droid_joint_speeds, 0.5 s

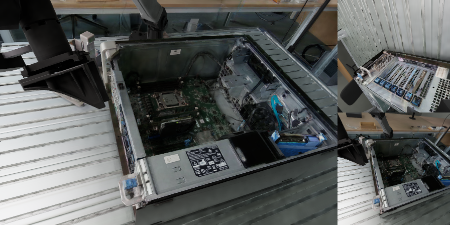R joints -11 134 136 -72 -36 60, 508 39 199, 38 53 -76, -78 -26 -58, 50. Camera 746 186 497, -65 -6 -76, -25 96 15

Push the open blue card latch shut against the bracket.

done
